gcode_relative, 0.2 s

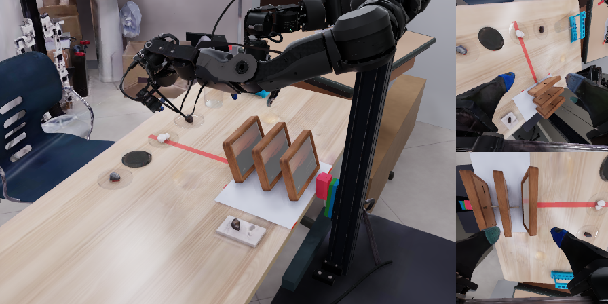R 304 -33 189, -8 25 -96, 100 -1 -8, 94. L 448 107 235, 21 -60 -77, -34 -78 52, 94. Camera -191 1009 794, 40 -73 -56, -87 -48 2

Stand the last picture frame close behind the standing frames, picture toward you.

T1 G91 G1 X-1.9 Y-3.3 Z3.0 A0.8 B0.3 C0.0 S94.4
T2 G91 G1 X0.0 Y0.0 Z0.0 A0.0 B0.0 C0.0 S94.2
